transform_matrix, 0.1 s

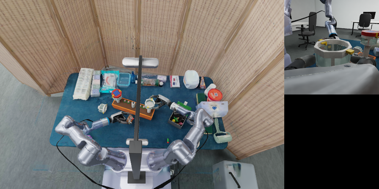R 418 -99 197, -38 92 -4, 92 39 1, 69, tips -15 87 132, -22 147 134, -28 82 85, -45 82 78, -63 85 72. L 313 72 137, -29 -93 25, 82 -37 -43, 73, tips -1 79 136, 12 145 149, 16 84 79, 34 89 74, 51 88 66. Camera -188 -7 1331, 52 -1 -85, 2 -100 3
right matrix: -0.028 0.923 -0.385 0.418 0.030 0.386 0.922 -0.099 0.999 0.014 -0.038 0.197; gripper: 0.069; thumb: -0.015 0.087 0.132; index: -0.022 0.147 0.134; middle: -0.028 0.082 0.085; ring: -0.045 0.082 0.078; little: -0.063 0.085 0.072
left matrix: -0.488 0.825 -0.287 0.313 -0.080 -0.369 -0.926 0.072 -0.869 -0.428 0.246 0.137; gripper: 0.073; thumb: -0.001 0.079 0.136; index: 0.012 0.145 0.149; middle: 0.016 0.084 0.079; ring: 0.034 0.089 0.074; little: 0.051 0.088 0.066

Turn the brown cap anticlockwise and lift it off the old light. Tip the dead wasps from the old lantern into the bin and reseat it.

right matrix: -0.028 0.923 -0.385 0.418 0.029 0.385 0.922 -0.099 0.999 0.015 -0.038 0.197; gripper: 0.023; index: -0.022 0.148 0.134; little: -0.063 0.085 0.073
left matrix: -0.488 0.825 -0.286 0.313 -0.081 -0.369 -0.926 0.073 -0.869 -0.429 0.247 0.137; gripper: 0.027; thumb: -0.001 0.078 0.136
